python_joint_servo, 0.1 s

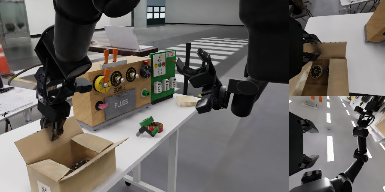R joints -8 -23 85 -91 97 71 -54, 225 40 359, 42 46 78, -89 1 46, 79. L joints -83 63 -118 -86 14 23 -29, 498 412 143, 34 2 -94, -94 -4 -34, 34. Camera -128 780 500, 55 -76 -33, -81 -58 0
right.servo_j([-0.147, -0.393, 1.487, -1.580, 1.690, 1.235, -0.944])
right.gripper.move(0.079)
left.servo_j([-1.456, 1.092, -2.051, -1.507, 0.250, 0.401, -0.510])
left.gripper.move(0.034)

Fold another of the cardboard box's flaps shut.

right.gripper.move(0.080)
left.servo_j([-1.420, 1.186, -2.053, -1.656, 0.218, 0.461, -0.303])
left.gripper.move(0.032)
